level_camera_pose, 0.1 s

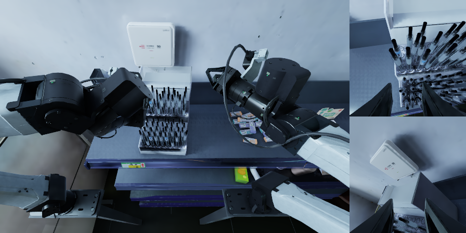R 117 278 372, -49 14 86, 67 69 27, 41. L -115 341 293, 12 67 73, 99 -2 -14, 39. Camera 576, 0 79 61, 100 0 0
R529569343451514586567569527041 L471585323512567573599498486039

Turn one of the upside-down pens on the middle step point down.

R530569344455512588564573523040 L486590321508556582600499491029
